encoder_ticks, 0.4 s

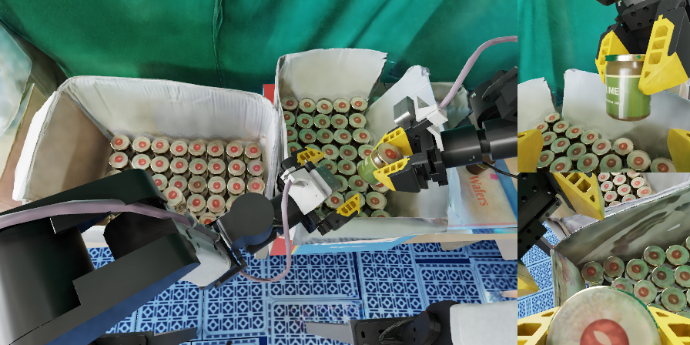R joints -18 93 65 -72 -51 -91, 277 -228 476, 14 78 -61, 94 -30 -16, 47. L joints -59 120 40 83 0 3, 258 -148 461, 52 -85 5, -85 -52 -6, 84. Camera 53 5 888, 46 -5 -89, -5 -100 3
1841,3107,2787,1231,1466,1017,47,1381,3418,2508,2987,2049,2085,84

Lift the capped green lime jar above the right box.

1838,3098,2781,1230,1453,1014,40,1381,3418,2508,2987,2049,2085,83
